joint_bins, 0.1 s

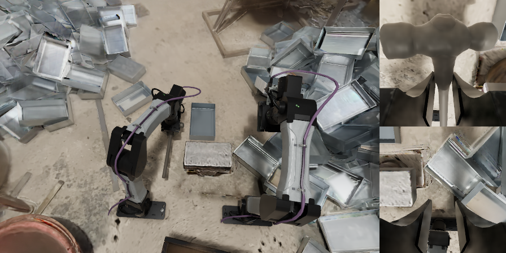R joints -6 77 97 -81 -3 -5, 257 -241 283, 48 0 -87, 0 -100 -1, 34. L joints -19 101 81 -60 -6 -16, 318 121 105, 21 5 -98, -4 -100 -6, 23. Camera -142 5 919, 52 3 -85, 6 -100 0

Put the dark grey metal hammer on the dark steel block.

128 128 128 128 128 128 101 128 131 134 122 130 133 0
